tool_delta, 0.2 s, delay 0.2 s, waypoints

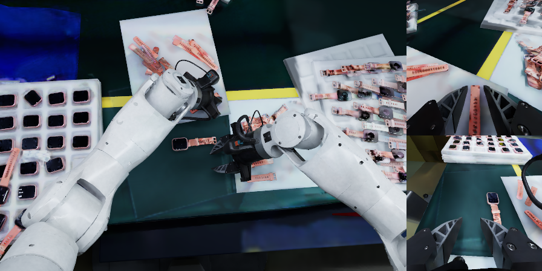R 87 799 178, -63 77 -10, -15 0 99, 36. L 86 825 379, 52 77 37, 58 0 -81, 31. Camera 851, 6 95 29, 100 -6 0

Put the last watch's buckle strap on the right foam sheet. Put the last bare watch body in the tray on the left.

R499500500500500500501 L499506470497499505502
